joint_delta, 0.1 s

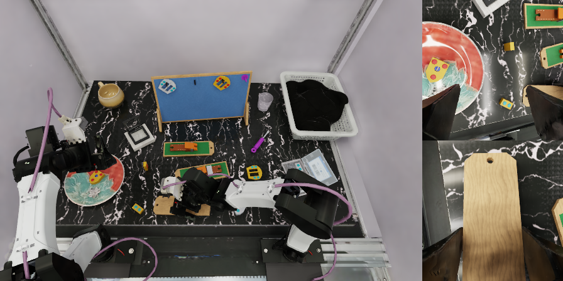R joints 63 98 46 5 -16 -15, 148 62 35, 7 71 -70, 99 -10 -1, 68. L joints 21 58 52 -48 28 7, 245 316 181, 65 -26 -71, -4 -95 31, 84. Camera -124 -21 889, 54 -2 -84, 0 -100 2

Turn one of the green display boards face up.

R496443547369493508488
